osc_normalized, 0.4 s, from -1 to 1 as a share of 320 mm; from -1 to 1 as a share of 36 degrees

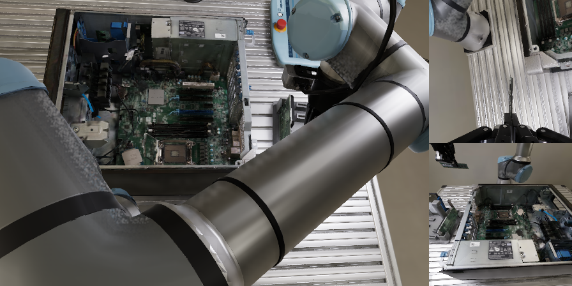R 231 -272 269, -48 10 -87, 86 -17 -49, 3. Camera 11 -16 865, 38 -13 -91, -6 -99 12

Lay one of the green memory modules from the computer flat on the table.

[-0.154, -0.168, -0.339, 0.000, 0.000, 0.000, 0.99]
